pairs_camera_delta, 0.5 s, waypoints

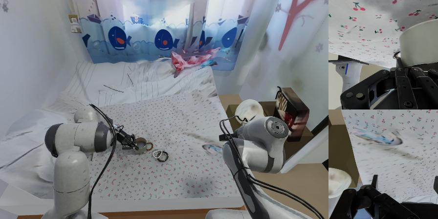R 333 151 821, -2 28 96, -100 -3 -1, 87. L -186 265 1118, 76 63 14, 39 -63 67, 6. Camera 1072, 1 -70 -71

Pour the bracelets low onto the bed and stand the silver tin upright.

L: position x=-7 y=+5 z=-2 rotation rx=-0.7 ry=+0.0 rz=+1.4 grip=-6
